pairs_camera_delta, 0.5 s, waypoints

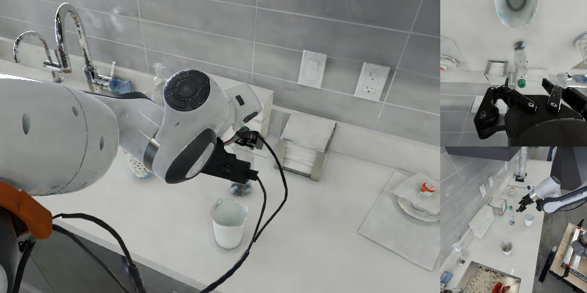R 36 -12 840, 25 21 95, -93 -23 29, 88. Camera 950, 0 -75 -66

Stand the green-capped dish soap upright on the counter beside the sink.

position x=+27 y=+8 z=+90 rotation rx=+1.3 ry=-0.6 rz=+0.3 grip=+1
